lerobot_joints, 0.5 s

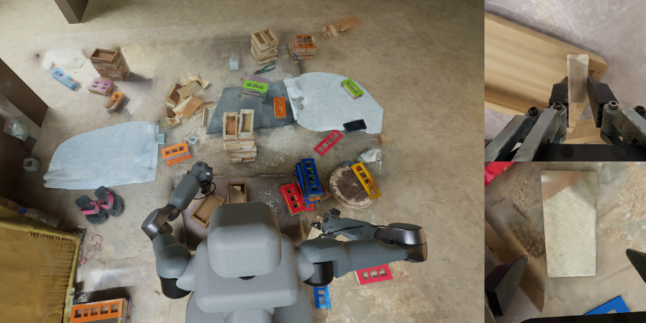R joints -32 12 -61 100 126 -1 33, 242 -443 98, 15 -9 -98, -54 -84 -1, 101. L joints 21 -65 26 -61 -141 -11 -76, 513 195 117, -1 0 -100, 96 -27 -1, 19. Camera -101 2 1587, 49 -2 -87, -7 -100 -2
{"right_j1.pos": -32.0, "right_j2.pos": 12.3, "right_j3.pos": -61.1, "right_j4.pos": 100.4, "right_j5.pos": 126.4, "right_j6.pos": -0.7, "right_j7.pos": 33.0, "right_grip.pos": 100, "left_j1.pos": 21.0, "left_j2.pos": -64.9, "left_j3.pos": 25.5, "left_j4.pos": -61.1, "left_j5.pos": -140.9, "left_j6.pos": -11.3, "left_j7.pos": -76.0, "left_grip.pos": 19}

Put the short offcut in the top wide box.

{"right_j1.pos": -32.0, "right_j2.pos": 12.3, "right_j3.pos": -61.1, "right_j4.pos": 100.4, "right_j5.pos": 126.4, "right_j6.pos": -0.7, "right_j7.pos": 33.0, "right_grip.pos": 100, "left_j1.pos": 22.7, "left_j2.pos": -62.9, "left_j3.pos": 32.0, "left_j4.pos": -69.1, "left_j5.pos": -138.2, "left_j6.pos": 1.5, "left_j7.pos": -74.9, "left_grip.pos": 0}
